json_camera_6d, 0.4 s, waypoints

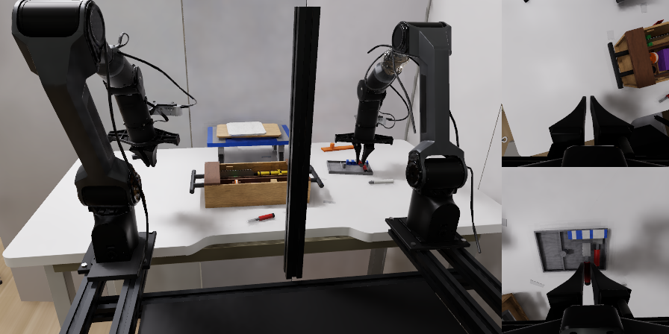R 331 -20 1129, 1 86 51, 99 5 -10, 10. L -239 -15 892, 5 73 69, 99 6 -13, 7. Camera 475, 0 -92 -40
{"right": {"position": [0.331, -0.020, 1.129], "rotation": [0.112, -0.508, 0.854, 0.994, 0.049, -0.101], "gripper": 0.010}, "left": {"position": [-0.239, -0.015, 0.892], "rotation": [0.134, -0.686, 0.715, 0.990, 0.056, -0.132], "gripper": 0.007}}

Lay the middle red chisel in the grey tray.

{"right": {"position": [0.329, -0.011, 1.128], "rotation": [0.123, -0.490, 0.863, 0.992, 0.053, -0.111], "gripper": 0.000}, "left": {"position": [-0.240, -0.015, 0.892], "rotation": [0.134, -0.687, 0.714, 0.990, 0.055, -0.133], "gripper": 0.006}}
